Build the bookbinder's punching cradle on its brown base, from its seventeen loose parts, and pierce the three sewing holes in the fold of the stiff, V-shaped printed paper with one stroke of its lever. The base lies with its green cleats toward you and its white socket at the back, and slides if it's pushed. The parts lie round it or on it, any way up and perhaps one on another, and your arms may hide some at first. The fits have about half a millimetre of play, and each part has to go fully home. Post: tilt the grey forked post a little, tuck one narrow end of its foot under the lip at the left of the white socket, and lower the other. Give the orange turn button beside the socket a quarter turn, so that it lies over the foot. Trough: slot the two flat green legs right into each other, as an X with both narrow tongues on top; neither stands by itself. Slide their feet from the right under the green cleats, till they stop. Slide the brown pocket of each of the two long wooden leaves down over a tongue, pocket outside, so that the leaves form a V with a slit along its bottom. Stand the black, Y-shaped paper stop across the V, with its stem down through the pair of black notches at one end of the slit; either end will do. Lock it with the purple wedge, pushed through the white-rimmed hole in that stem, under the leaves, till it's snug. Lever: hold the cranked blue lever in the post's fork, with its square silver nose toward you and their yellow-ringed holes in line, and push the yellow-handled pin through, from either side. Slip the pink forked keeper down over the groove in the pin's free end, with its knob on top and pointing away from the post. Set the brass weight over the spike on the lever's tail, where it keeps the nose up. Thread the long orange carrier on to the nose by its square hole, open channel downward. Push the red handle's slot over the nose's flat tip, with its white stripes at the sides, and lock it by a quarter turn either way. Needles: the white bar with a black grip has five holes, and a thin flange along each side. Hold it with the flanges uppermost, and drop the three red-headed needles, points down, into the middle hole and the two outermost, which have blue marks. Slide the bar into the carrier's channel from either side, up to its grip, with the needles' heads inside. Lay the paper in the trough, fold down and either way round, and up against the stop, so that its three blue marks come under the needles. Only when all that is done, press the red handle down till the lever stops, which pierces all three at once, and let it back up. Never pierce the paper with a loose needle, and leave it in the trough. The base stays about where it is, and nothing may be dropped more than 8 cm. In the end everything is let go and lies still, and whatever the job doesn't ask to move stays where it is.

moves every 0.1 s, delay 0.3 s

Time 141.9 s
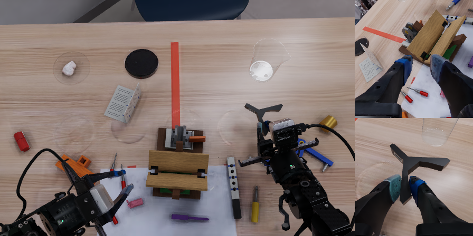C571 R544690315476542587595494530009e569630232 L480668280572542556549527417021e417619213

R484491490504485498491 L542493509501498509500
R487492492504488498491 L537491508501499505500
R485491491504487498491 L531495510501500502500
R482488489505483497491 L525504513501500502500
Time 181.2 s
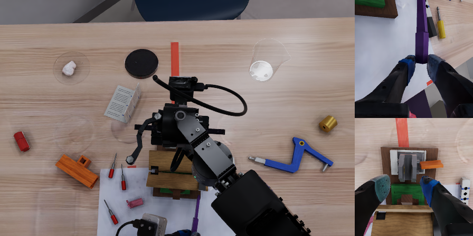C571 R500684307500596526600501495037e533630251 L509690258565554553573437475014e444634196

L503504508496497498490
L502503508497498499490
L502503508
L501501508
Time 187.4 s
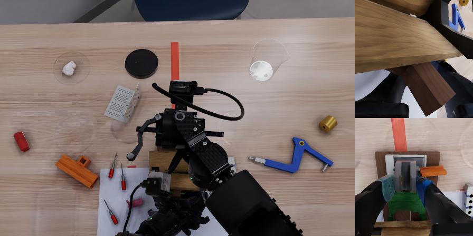C571 R500690308502596527600500494024e530630251 L514694278566551555567427486014e452640212

R500501497 L499501503
R500500497 L499501502
R500500498 L498501502
R500500498 L498501502
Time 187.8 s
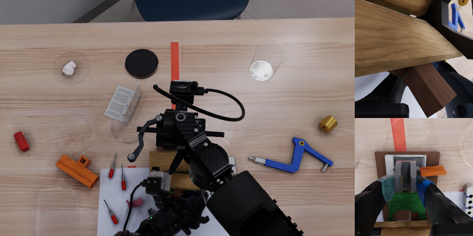C571 R500690308502596527600500494024e530630251 L514694278567551555567427486014e452640212

R500500498 L499501502
R499500498
R499500498
R499501498
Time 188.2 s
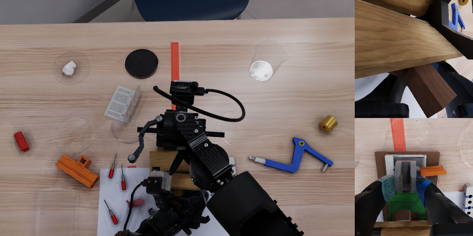C571 R501690308502596528600500494024e531630251 L514694278567551555567427485014e452640212

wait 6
R500501499499500499514 L499500500499500500514
R500500499499500499513 L499500500499500500509
R501499504502499499509 L499500500500500500506
R501498507504499499500 L503499498
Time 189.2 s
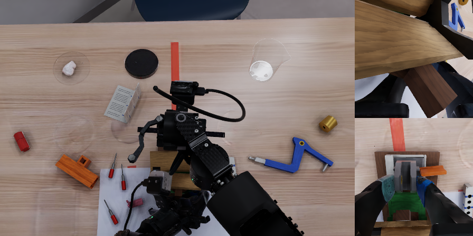C571 R501690307502597525600500493026e531630251 L514694278566551555567428486016e452640212

R501498506503499499500 L502499497
R500499503 L502499497
R500493501 L497497494
R499488499 L493494492
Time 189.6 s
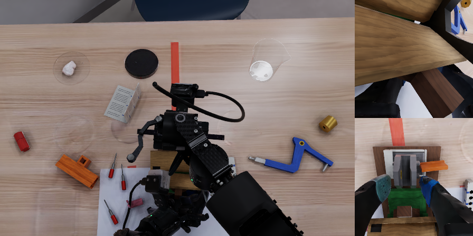C571 R501691307502597525600500493035e531630251 L513695279565551555568428487023e452640212

R499486499 L490495490
R503493500 L492498493
R503495500 L494499495
R502494499 L494498495
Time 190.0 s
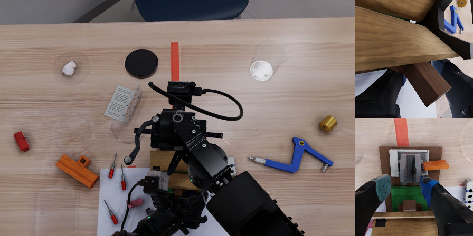C571 R499687307502597526600500494035e531630251 L513692278566550555567427485023e451640211

R502492500 L494497495
R502492500 L493497495
R503492500 L494497495
R502493501 L494498496
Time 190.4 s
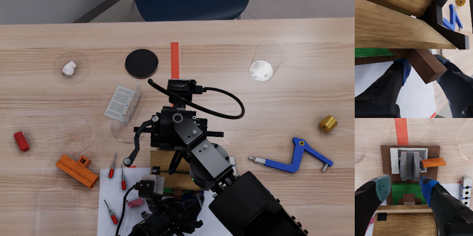C571 R499685306502597526600500494035e532630251 L510691276566550555567428485023e448639209

R502496502 L496500497
R502498502e498502497 L498501498
R503499502e498502497
R499500499
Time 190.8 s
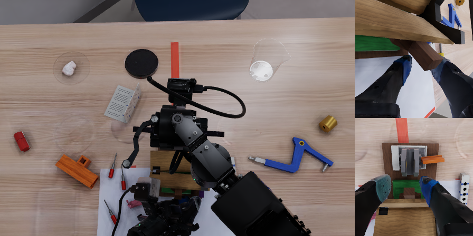C571 R499683306502597526600500494035e533630251 L509690275566550555567428485023e447638207

R498501497
hold
hold
hold
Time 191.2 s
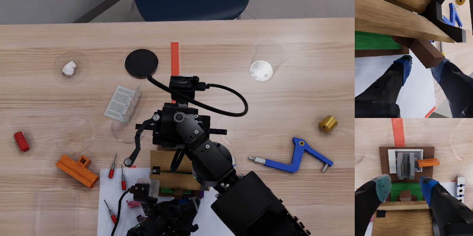C571 R501682307503596527600499493035e533630251 L509690274566551555567428485023e447638207

hold
hold
hold
R503488497
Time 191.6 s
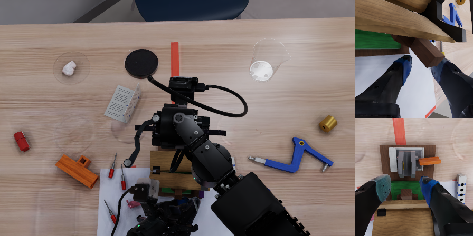C571 R501682307503596526600499494035e534631251 L509690274566551555568428486023e446638207

R506477494499499501500
R512483493499498501464
R514495492498498501464
R512501490497498500479
R509503491
R506504496e501505493
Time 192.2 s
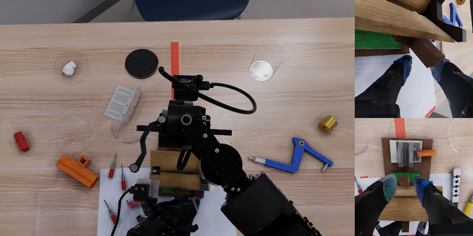C571 R503676303500597524600501496001e537631250 L509690274566551555568428486023e446638207

R504507497e498505492
R503508496
R501508496
R502508498
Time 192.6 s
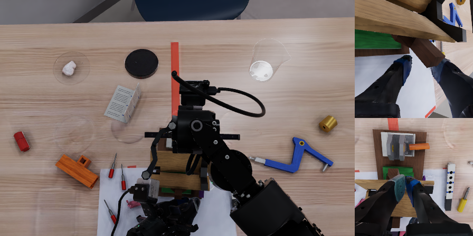C571 R506678301500598522600500497000e539633248 L509690274566551555568428486023e446638207

R502506499
R502504500
R502503500
R502501500
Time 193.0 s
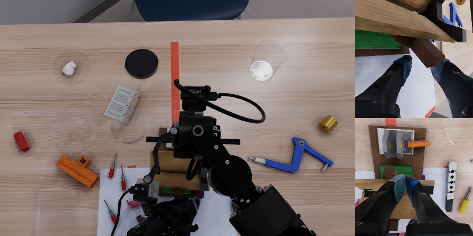C571 R506680300500598522600500498000e539634246 L509690274566551555568428486023e446638207

R501501500
R501501500
R502501501
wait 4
R500503499
R500506498
R501506497
R500506497499500501500
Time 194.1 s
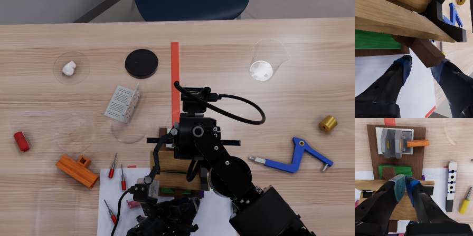C571 R506681300500598522600500497000e539634246 L509690274566551555568428486023e446638207

R500505498
R500505497
R499504497
R499503497
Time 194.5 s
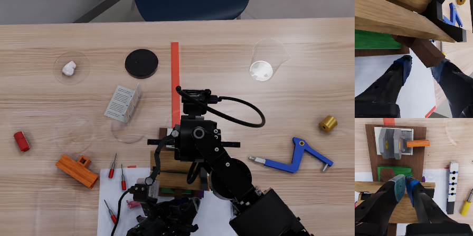C571 R506682299500598522600501497000e539634245 L509690274566551555568428486023e446638207

R498503497
R498504497
R498504496
R498504496
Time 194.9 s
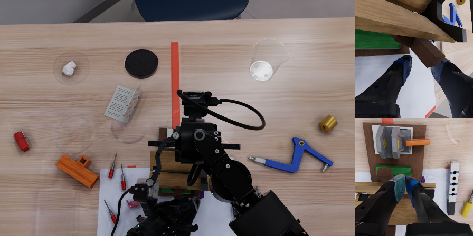C571 R506684299500598522600501497000e539635244 L509690274566551555568428486023e446638207

R498502496e496502495
R498502496
R498502495
R498502496
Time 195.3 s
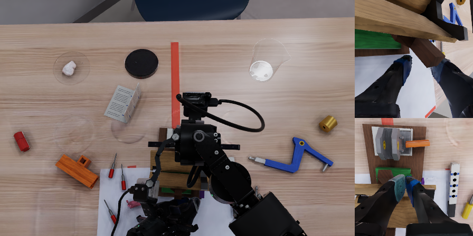C571 R506684299500597523600501497000e539635244 L509690274566551555568428486023e446638207

R499502496
R499501496
R499501497
R499501497
R499501497
R499501497
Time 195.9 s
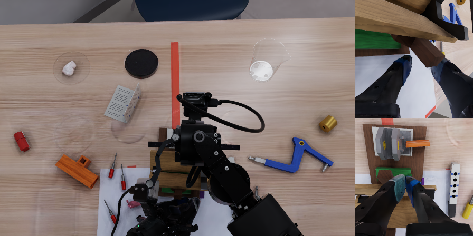C571 R506684299500597523600501497000e538635243 L509690274566551555568428486023e446638207

R499501498
R499501498
R499501498
R499501498
R500501498
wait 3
L504503493499498500483
L508507487499496500483
L509506487499498500492
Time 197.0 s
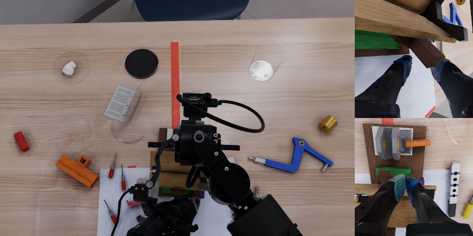C571 R506684299500597523600501497000e538635243 L509690274566551555568428486023e447638207

L512507491499498499496
L512508497500496500500
L512507497
L509503501
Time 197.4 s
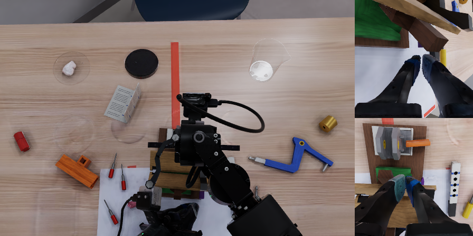C571 R506684299500597523600501497000e538635243 L510692272563551558568428489000e449638205

L504501506
L503500507
L503499506
L503499505
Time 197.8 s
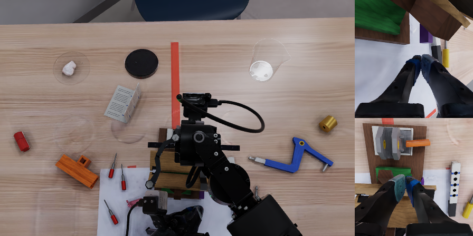C571 R506684299500597523600501497000e538635243 L512695271562552559569428492000e452639205

L503499504
L503498505
L503498504
L502498504
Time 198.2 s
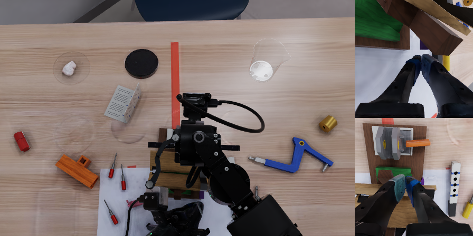C571 R506684299500597523600501497000e538635243 L513695273562552559569428491000e452639206

L502499505e497501507
L502499506e497501508
L501498506
L500497506
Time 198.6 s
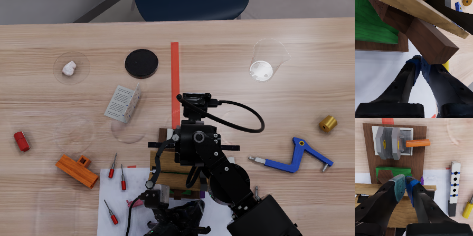C571 R506684299500597523600501497000e538635243 L513695273562552558569428492000e452639207

L500497505
L500497505
L500498504
L500498504
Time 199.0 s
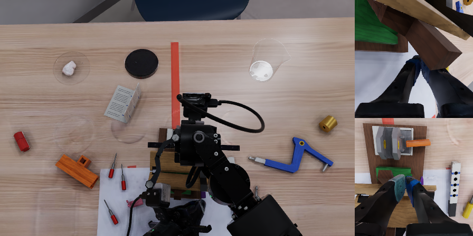C571 R506684299500597523600501497000e538635243 L514695274563553558569428492000e451640209

L500498504
L500498503
L500498503
L500498503
L499498503
L499498503
L500498503
L500498502
L499499502
L499499502
L500498502
L500499502
L500499502
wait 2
L499499502
L499499503
L499499504
L499499504
L499498504
L499498504
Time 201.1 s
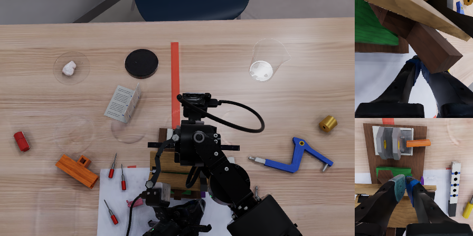C571 R506684299500597523600501497000e538635243 L514695274562553558569428491000e451640209

L499498504
L499498504
L499498504
L499498504
L500498504
L499498504
L499498504
L499498504
L499498504
L499498504
L499498504
R501494503 L499498496
R503488507 L500498489501499499500
R503478505501499499500 L495497482
R503471506503499499500 L492497475
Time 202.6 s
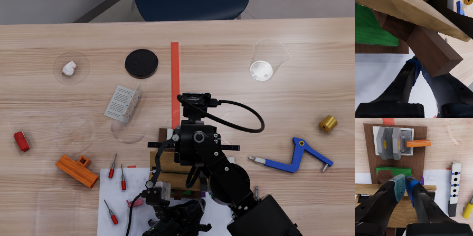C571 R506684298499597523600501497000e538635243 L513695274562553557569428491000e451639208

R512471510503492498500 L484495473501504502500
R522471517504485496500 L478495472503507504500
R533476520505483492500 L472496478507510506500
R526479517504483494500 L471498484510512507500
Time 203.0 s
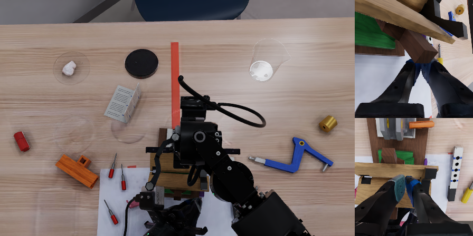C571 R505680293497599512600503501000e542633246 L511690274561547564568427489000e448638206

R524483513502483495500 L470499487511512508500
R525484513502483495500 L470499488511512509500
R525487513501483495514 L470499489511512509500
R525489513501483496513 L470499490511512509500
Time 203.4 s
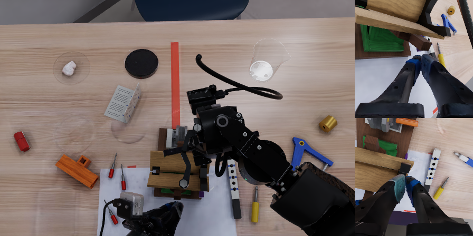C571 R514675294500600508597499524000e555625255 L500684272564539566569434470000e438634203

R525493512501483496527 L469501491511511509500
R526496511501484495518e514482507 L468502492511511510500
R524498511500483495510e512481507 L467503493510510511500
R523499518503483496500 L467501494511510510500
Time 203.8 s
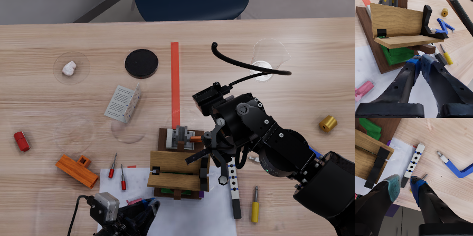C571 R524673293503600501586497551020e562619257 L488677272571527565569451446000e429629205

R522502518503483497500 L468501494511510510500
R522505515502483498500 L467502495510510510500
R521507514502484498500 L467501496511510510500
R521509514502484498500 L467501497511509511500
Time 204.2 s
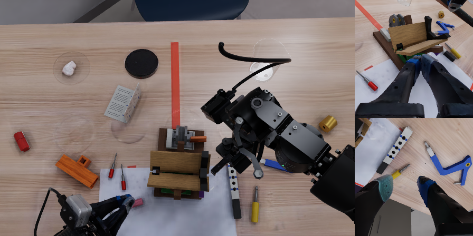C571 R533676292510599494570497571029e566615258 L477672273576518562565472429000e422624207

R521512514501483498500 L467501498511508511500
R522513514501483497500 L467501498511508510500
R513506513503490498500 L478507497505505508500e492491512
R509506513503491500500e498506497 L481509497504504508500e494492512
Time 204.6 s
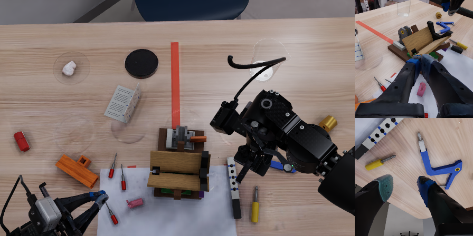C571 R542682291515598490550501586029e567615257 L465667273582511556557494418000e418620211

R508508513503489501500e497507497 L482508494505506509500
R508510510502491500500 L479507497505504509500
R501505511503493501500 L485509497501503507500
R499504512503495502500 L492513495498501506500
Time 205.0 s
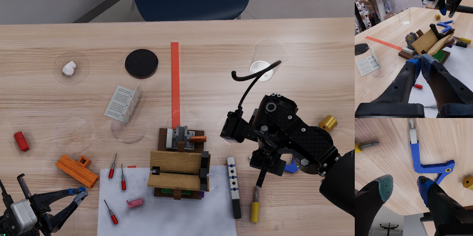C571 R549686292522597490538501592029e567616257 L459664274585508552551507415000e416618215

R498504511503496502500 L496514494496500505500
R498504511504497502500 L498515492495500505500
R497504511504497502500 L498515492495500505500
R497503511504497502500 L498514492495500504500
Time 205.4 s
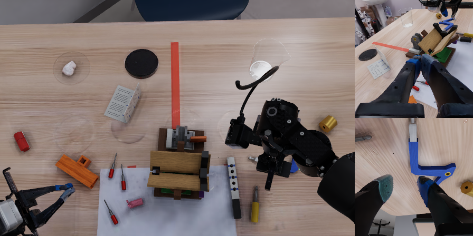C571 R552690291524596489531503595029e566617256 L454662275586507550548516414000e415617217

R497503511503497502500e496505499 L497514493495500504500
R497503511503497503500e496505498 L498510494496500503500
R495500511504499503500 L499507496498500502500
R495497512505499503500 L500504497
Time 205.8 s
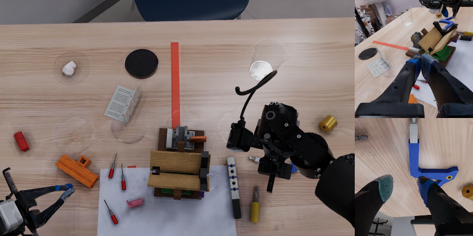C571 R553693291525596489529504596029e565618256 L454663275586508550548516414000e415617217

R494496513505499503500 L500502499
R494495513505499503500 Le498497503
R494495514505499502500
R494495514505499503500
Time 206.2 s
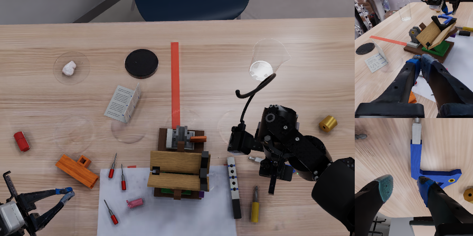C571 R554695290525596488528505596029e564620255 L454665274586512550548515414000e415617217

R496496510504499502500 L499498503
R497496507 L499499502
R498498504
R500499503
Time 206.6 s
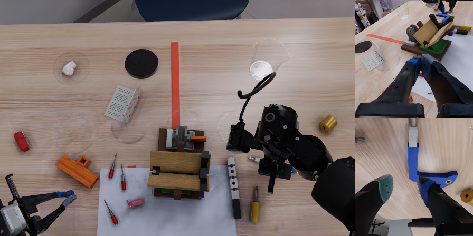C571 R553694291523597490527503596029e564620255 L454666273586512549547513413000e415617217

hold
hold
hold
hold
